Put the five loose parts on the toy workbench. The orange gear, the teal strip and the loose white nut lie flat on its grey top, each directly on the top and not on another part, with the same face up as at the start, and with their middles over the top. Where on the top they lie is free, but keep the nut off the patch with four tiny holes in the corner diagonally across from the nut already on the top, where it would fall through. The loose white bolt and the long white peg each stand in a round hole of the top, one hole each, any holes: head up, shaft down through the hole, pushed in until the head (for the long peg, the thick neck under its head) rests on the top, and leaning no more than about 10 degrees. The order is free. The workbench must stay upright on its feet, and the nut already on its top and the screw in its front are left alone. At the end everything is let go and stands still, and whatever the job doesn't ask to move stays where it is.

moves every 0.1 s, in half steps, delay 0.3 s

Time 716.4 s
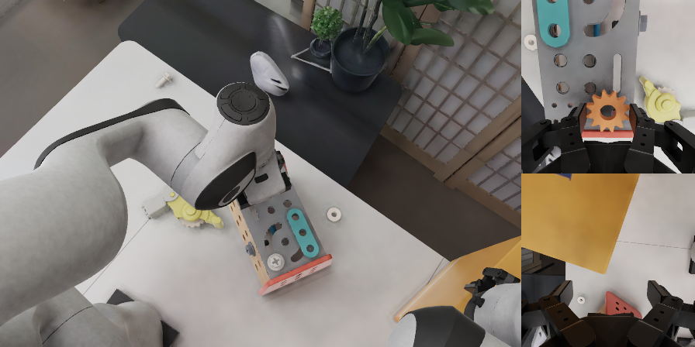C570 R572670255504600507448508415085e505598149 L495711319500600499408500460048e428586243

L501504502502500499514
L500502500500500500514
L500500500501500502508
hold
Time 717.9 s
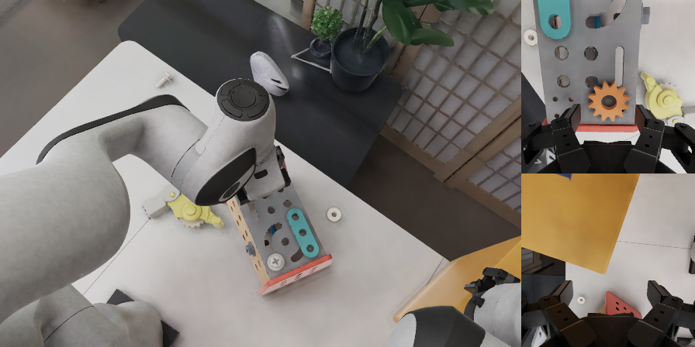C570 R572670255504600507448508415085e505598149 L493708324500600501410500456062e429586245

L446534607507438508500
L444538608507436508500
L446542607507436508491
L447546605505436509491
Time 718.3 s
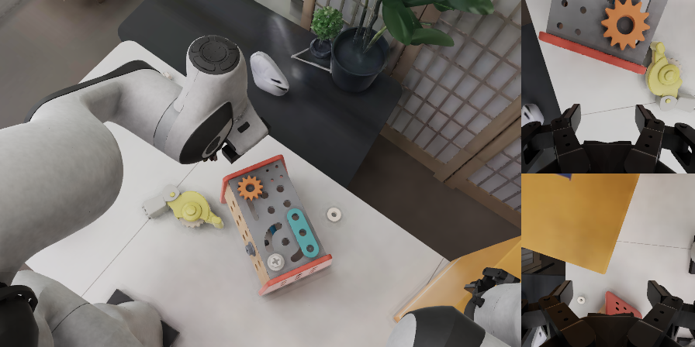C570 R572670255504600507448508415085e505598149 L480711343496600503430500429062e433587253

L446548603503434509489
L445548605502434512495
L447546605499436511492
L447544605499436511495
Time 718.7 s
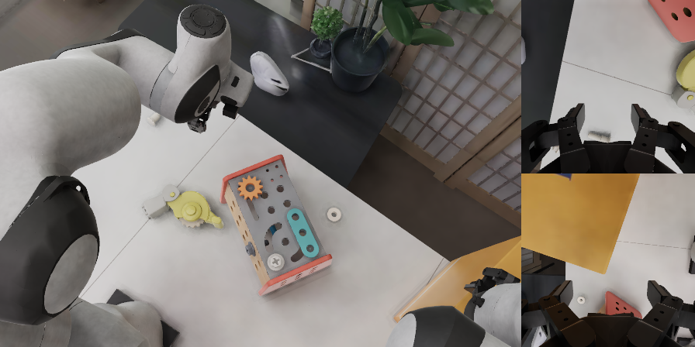C570 R572670255504600507448508415085e505598149 L468720365488599503473500404052e440591272

L443540606497434510494
L443538604497436510500
L446532603496444508500
L446530597496452506500
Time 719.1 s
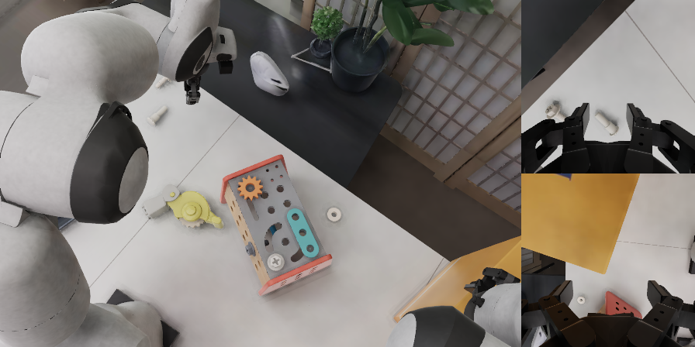C570 R572670255504600507448508415085e505598149 L456731386481598496522500403043e445602293

L463524570495468504500
L476522548496482501500
L497510516500492500500
L501500504
